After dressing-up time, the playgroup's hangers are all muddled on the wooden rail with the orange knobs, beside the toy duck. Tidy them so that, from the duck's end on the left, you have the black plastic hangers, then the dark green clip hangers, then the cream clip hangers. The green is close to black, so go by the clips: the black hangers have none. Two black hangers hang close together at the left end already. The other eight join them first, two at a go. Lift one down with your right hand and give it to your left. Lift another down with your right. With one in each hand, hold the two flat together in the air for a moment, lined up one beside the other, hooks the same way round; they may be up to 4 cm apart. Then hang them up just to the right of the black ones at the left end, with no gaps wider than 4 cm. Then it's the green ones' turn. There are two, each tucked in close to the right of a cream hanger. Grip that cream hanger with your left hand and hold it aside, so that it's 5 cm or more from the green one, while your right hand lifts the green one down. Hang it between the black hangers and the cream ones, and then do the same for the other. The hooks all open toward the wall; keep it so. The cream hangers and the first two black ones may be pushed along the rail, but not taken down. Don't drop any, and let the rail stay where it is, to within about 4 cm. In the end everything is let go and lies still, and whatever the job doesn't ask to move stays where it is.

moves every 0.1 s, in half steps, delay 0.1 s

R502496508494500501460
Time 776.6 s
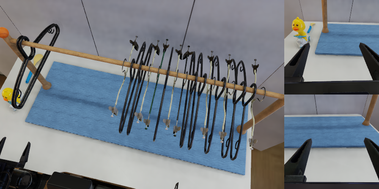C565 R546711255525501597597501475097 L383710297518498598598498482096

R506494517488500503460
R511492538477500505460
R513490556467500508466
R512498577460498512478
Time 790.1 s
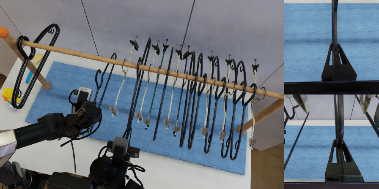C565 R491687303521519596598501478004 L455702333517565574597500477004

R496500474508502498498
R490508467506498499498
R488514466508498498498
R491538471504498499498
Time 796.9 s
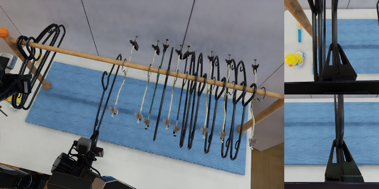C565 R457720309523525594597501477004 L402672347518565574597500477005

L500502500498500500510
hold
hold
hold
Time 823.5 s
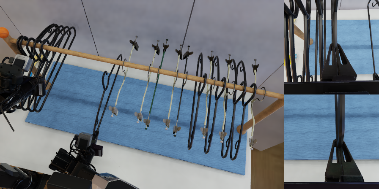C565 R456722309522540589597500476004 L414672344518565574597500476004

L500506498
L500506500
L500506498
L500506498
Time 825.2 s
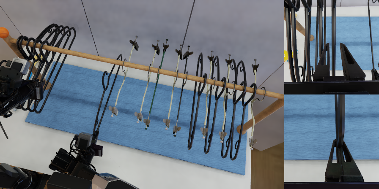C565 R456722309522540589597500476004 L414669339516567573597501477024

L586524465
L605562467497506503500
L610580468497506503500
L610588468
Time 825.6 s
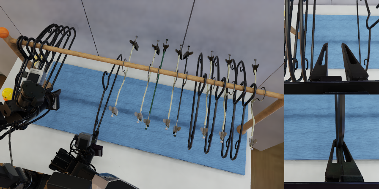C565 R456722309522540589597500476004 L432676331517565574598499478027

L610588468
L606582471
L603580474
L578562482
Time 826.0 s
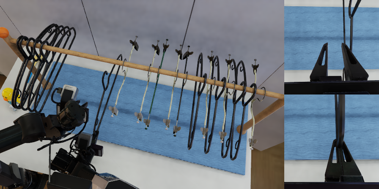C565 R456722309522540589597500476004 L450689327518566573597499477027

L556548487
L527522494
L512508497
hold
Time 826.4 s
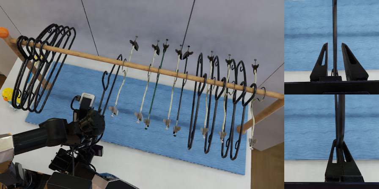C565 R456722309522540589597500476004 L459697324517567572597501476027

L502496500
L502496500
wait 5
L502506508
L504512516
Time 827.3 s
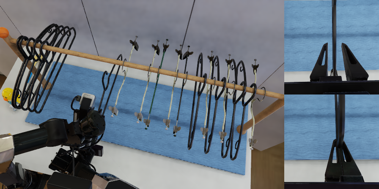C565 R456722309522540589597500476004 L460697324518566573597500476027

L504526526
L506536536500498502500
L505536532
L504532524500500502500
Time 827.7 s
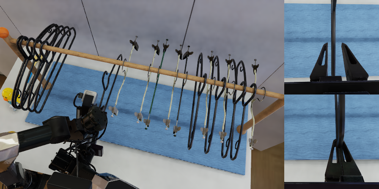C565 R456722309522540589597500476004 L461700329518565574597499477027

L501518512500500502473
L495510505499500502473
L497504503499500502487
L498504500
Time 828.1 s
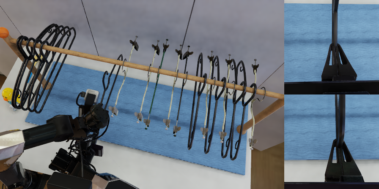C565 R456722309522540589597500476004 L462702331518565574597500477004

L498504500
L499504502
hold
hold
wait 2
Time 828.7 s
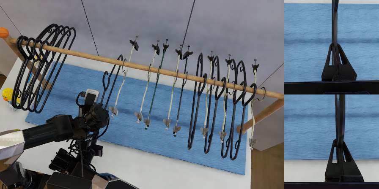C565 R456722309522540589597500476004 L462702331518565574597500477004

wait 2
R500498500500500500526
R500498500500500500526
R500500500500500500517
L501496496
L501496496
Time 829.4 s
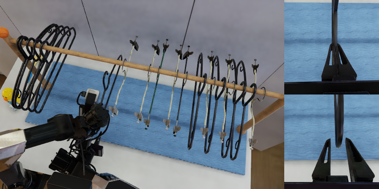C565 R456722309522540589597500475028 L462703332517566574597500477004

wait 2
R500518498
R499534496
R520536489 L485488495
R542532486 L470478493
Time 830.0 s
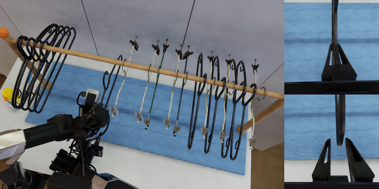C565 R456724308522540589597502476028 L461703332517566573597500477004

R568500476 L439452484
R579468467 L415434479
R593442460 L397418481
R600434454 L392410484
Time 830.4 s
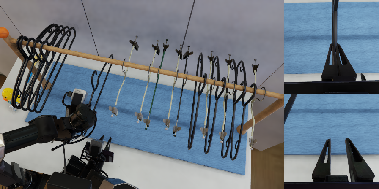C565 R468723303522540589597501476028 L449695328517566573597502476004

R610432454 L389410499
R613438455 L392408511505498495497
R622450461 L406410518505496495497
R626460466 L422412518503496495497
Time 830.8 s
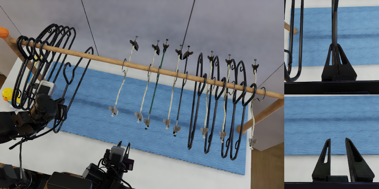C565 R489710294522539589597501476028 L429679328517566573597502475004

R630466469 L443420521
R630466469 L455430527
R628466468 L481462539
R626466468 L500486551
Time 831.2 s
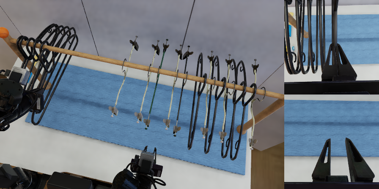C565 R513703288521540589597499477028 L418664331518565574597500476004

R611472472 L513506555
R599476477503504505500 L513512556
R576484482 L510526541
R564488485502506501500 L506538527
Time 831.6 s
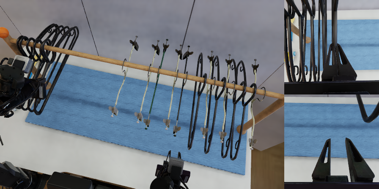C565 R533698283520540589598500479028 L419665340518565574597500476004

R535496492 L500544510
R518500496 L497536503
L496518499
L496510499
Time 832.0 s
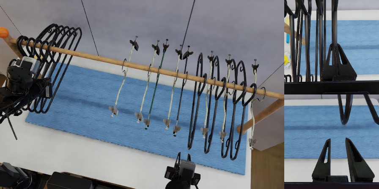C565 R539697281521540589597501476028 L420671343518565574597500477004

L498504500
L499504502
L499504502
L499504502
L499504502
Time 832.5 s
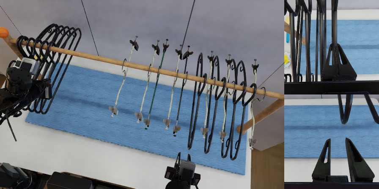C565 R539697281521540589597501476028 L420672342518564574597500477004

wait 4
R509496502500496500494 L500502500498500500514
R520494506502492500494 L500502500500500500514
R525480521 L499490488500500500510
R522472534 L496474474
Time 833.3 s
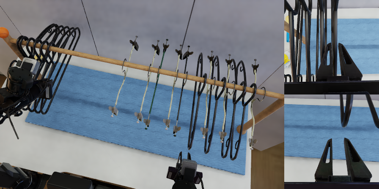C565 R541696283518539590598500481023 L419673342517566573597501477016

R511472538 L507462461501502498512
R510476533 L517460457503502497512
R504486518498500500478 L552484459503502497506
R502494508500500500478 L580512465
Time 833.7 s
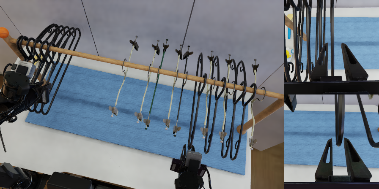C565 R543691288518539590598501480016 L421667336517565574598500478027

R501500504500502500492 L601552466497506503500
R500502502 L603574468497506503500
R499492506504502499500 L602586470497506503500
R498484511508502498500 L598586471
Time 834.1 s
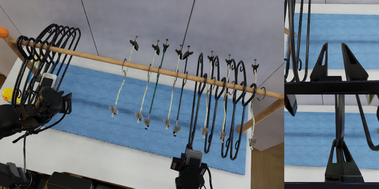C565 R543691289518538590598500480004 L438677330517565574598499478027

R496478511512502499498 L593582474
R494480508514504499498 L589582475
R492490492510502498498 L565562481
R488500476508498498498 L546544485
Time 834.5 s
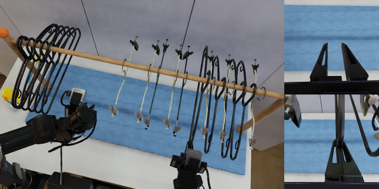C565 R542687290521531593598500478004 L457694325517566573597501477027

R490506467508500500498 L525518492
R490510465508500500498 L511502495
R490536474 L503496497
R491558479500498502498 L503494497
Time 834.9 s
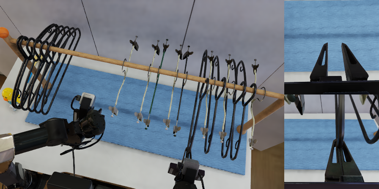C565 R541689284522527594597500477004 L459697325517567573597501476027

R495582487492498502498 L503494497
R498588492492498502498 L503494497
R500584498486500503498 L503494497
R500582502479500505498 L502496500
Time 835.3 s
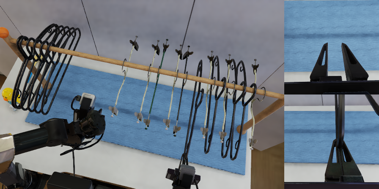C565 R540704282520530593598501479004 L459697325517566573597501476027

R499572506477502505498
R502566508477504505498
R465542516484502502497
R431518522494506499497
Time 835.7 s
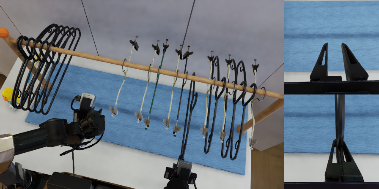C565 R539717283520544588597502477004 L459697324517566573597501476027

R392506531
R379504535500492498498
R373504538501494498498
R369506539501496496498
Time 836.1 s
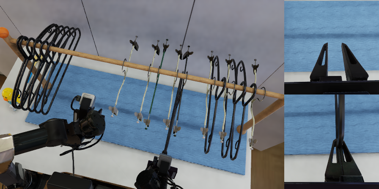C565 R521718289522545587597502474004 L459697324517566573597501476027

R367506539501496496498
R367506537
R369504537503498497498
R369504539
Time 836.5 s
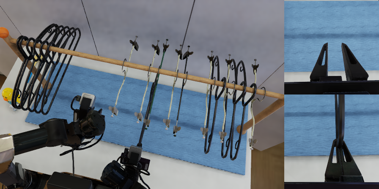C565 R494720297522543587597501475004 L459697324517566573597500476027

R367506539506498499498
R369504539
R375506536
R381502534504500499497
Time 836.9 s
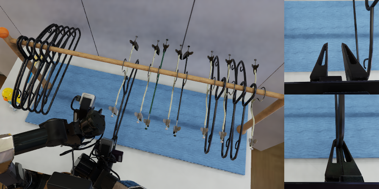C565 R473721304522542588597501476004 L459697325517566573597500476027

R409502525
R436502515
R469498507
R486496501
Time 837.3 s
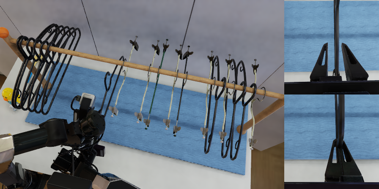C565 R457722309522541588597500476004 L459697324517566573597500476027

R496496499
R498496499
R498496499
R500498498
